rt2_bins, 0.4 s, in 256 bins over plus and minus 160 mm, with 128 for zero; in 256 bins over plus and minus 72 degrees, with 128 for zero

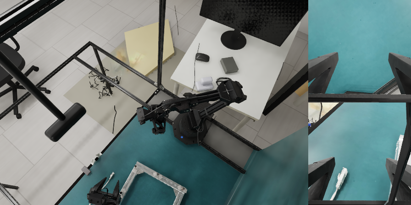R -155 -44 115, -36 87 -33, 91 41 8, 62. L -152 297 192, -21 -25 -95, -76 65 -1, 61. Camera 95 -17 1220, -28 37 -89, 80 60 0

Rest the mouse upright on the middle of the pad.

0 128 128 128 128 128 128 0 81 216 128 128 127 73 0
